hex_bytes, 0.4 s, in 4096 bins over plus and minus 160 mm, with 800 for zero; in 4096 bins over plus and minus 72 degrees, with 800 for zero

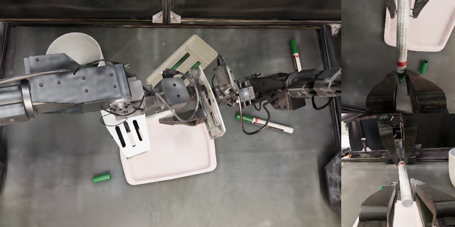R -10 574 143, -95 -4 -31, -31 10 95, 13. L -91 566 116, -9 100 -4, 38 0 -93, 8. Camera 703, 1 97 25, 100 -1 0

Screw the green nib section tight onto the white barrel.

7FB7F78017FC7FDCD6FFF7F9802804800800800FFF
